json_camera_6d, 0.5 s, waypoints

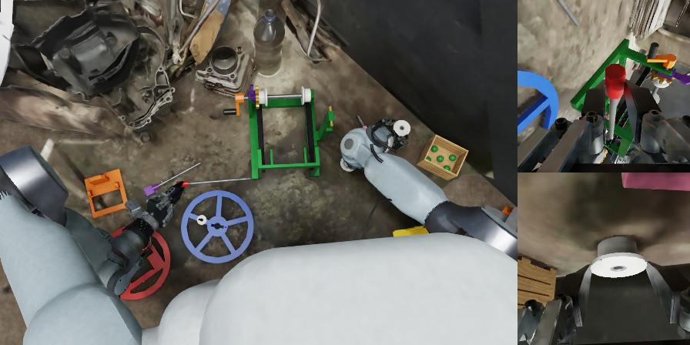R 417 -128 1222, 58 -25 78, -58 -80 18, 49. L -205 37 1094, 47 -63 62, -4 -71 -70, 16. Camera 1194, 0 -22 -98
{"right": {"position": [0.417, -0.128, 1.222], "rotation": [-0.574, 0.551, 0.605, -0.576, -0.797, 0.180], "gripper": 0.049}, "left": {"position": [-0.205, 0.037, 1.094], "rotation": [-0.882, -0.307, 0.359, -0.038, -0.712, -0.701], "gripper": 0.016}}

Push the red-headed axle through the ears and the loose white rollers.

{"right": {"position": [0.417, -0.128, 1.223], "rotation": [-0.581, 0.551, 0.598, -0.575, -0.799, 0.177], "gripper": 0.007}, "left": {"position": [-0.207, -0.011, 1.092], "rotation": [-0.887, -0.375, 0.270, -0.022, -0.550, -0.835], "gripper": 0.000}}
